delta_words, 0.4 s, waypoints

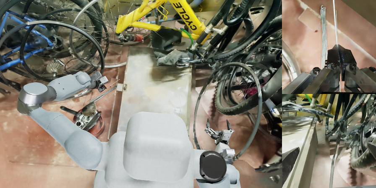R 428 1107 244, 8 31 95, 100 -1 -8, 101. L -232 1359 517, 30 93 20, 54 0 -84, 2. Camera 1526, 1 94 33, 100 -1 0

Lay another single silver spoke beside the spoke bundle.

R right 0 L left 1 down 122 near 1 tipnear 1 cw 1 close 2
